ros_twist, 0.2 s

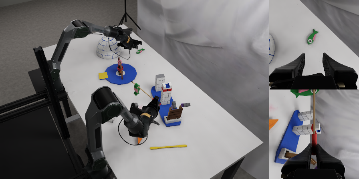R 362 -185 160, 79 57 -23, 29 -1 96, 11. L 562 371 91, 60 23 -77, 65 -71 29, 41. Camera -127 -825 1009, 36 63 -69, 86 -50 0

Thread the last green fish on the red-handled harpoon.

right_twist: {linear: {x: 0.000, y: 0.000, z: 0.000}, angular: {x: 0.00, y: 0.00, z: 0.00}}
right_gripper: {position: 0.000}
left_twist: {linear: {x: 0.099, y: 0.082, z: -0.103}, angular: {x: 0.78, y: -0.08, z: -0.86}}
left_gripper: {position: 0.041}
